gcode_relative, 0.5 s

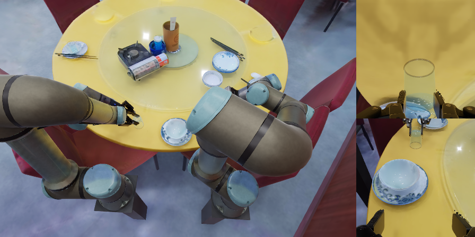R 367 -159 142, -2 71 -71, 100 3 0, 87. L 353 206 63, 2 -71 -71, 100 3 0, 39. Camera -181 -21 979, 52 2 -86, 5 -100 1

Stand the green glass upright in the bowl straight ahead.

T1 G91 G1 X0.0 Y0.0 Z0.0 A0.0 B0.0 C0.0 S87.6
T2 G91 G1 X-22.3 Y-82.5 Z57.8 A0.0 B-0.2 C0.1 S0.1
